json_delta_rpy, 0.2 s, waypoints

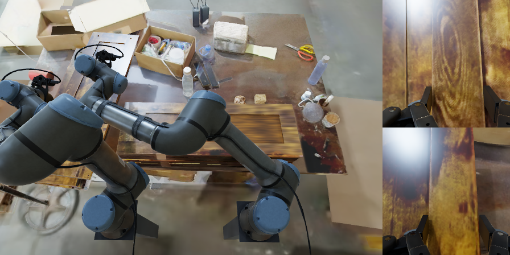R 637 359 246, 47 -5 -88, -13 -99 -1, 62. L 486 594 243, 38 -5 -92, -13 -99 0, 62. Camera -103 -38 1174, 46 2 -89, 1 -100 -2

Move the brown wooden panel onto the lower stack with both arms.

{"right": {"position": {"x": -2.8, "y": 14.7, "z": -2.0}, "rotation": {"roll": 0.1, "pitch": -0.2, "yaw": -0.1}, "grip": 0.25}, "left": {"position": {"x": -1.8, "y": 15.8, "z": -2.0}, "rotation": {"roll": 0.0, "pitch": -0.1, "yaw": 0.0}, "grip": 0.24}}
